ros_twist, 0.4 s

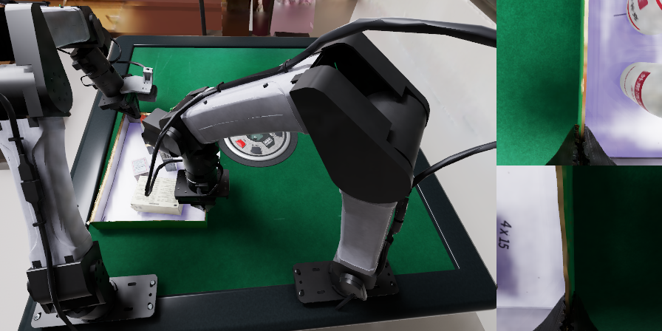R 166 41 31, -15 0 -99, -5 -100 1, 3. L 444 228 32, -3 -28 -96, -100 4 2, 3. Camera -69 3 557, 54 -10 -84, -9 -99 7

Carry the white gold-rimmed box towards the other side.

right_twist: {linear: {x: 0.019, y: -0.035, z: 0.054}, angular: {x: 0.00, y: 0.00, z: 0.22}}
right_gripper: {position: 0.001}
left_twist: {linear: {x: 0.004, y: -0.001, z: 0.052}, angular: {x: 0.00, y: 0.00, z: 0.17}}
left_gripper: {position: 0.000}
